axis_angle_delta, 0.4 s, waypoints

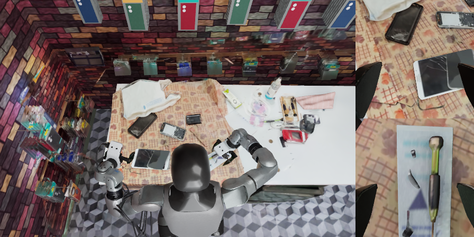R 223 -152 50, -29 44 -85, 86 51 -3, 82. L 218 287 173, 75 -28 -60, -35 -94 -1, 82. Camera -127 40 1065, 49 1 -87, -1 -100 -2

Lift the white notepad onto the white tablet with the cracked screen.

right position: 1.1 0.7 -0.3; rotation: 0.69 -0.68 -0.27 1.3
left position: 0.0 0.0 0.0
